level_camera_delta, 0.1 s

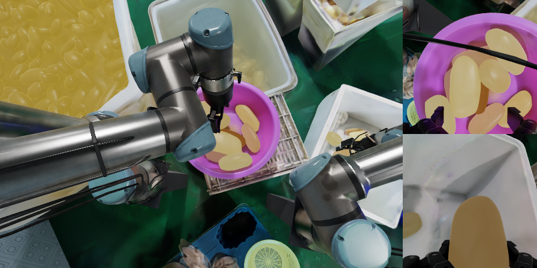R 592 1132 122, -50 84 -20, -81 -39 43, 74. L -11 606 175, 3 97 -25, 31 23 92, 87. Camera 1414, -11 97 20, 99 12 0

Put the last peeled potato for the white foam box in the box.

R504565497500500500459 L498520471503506503501
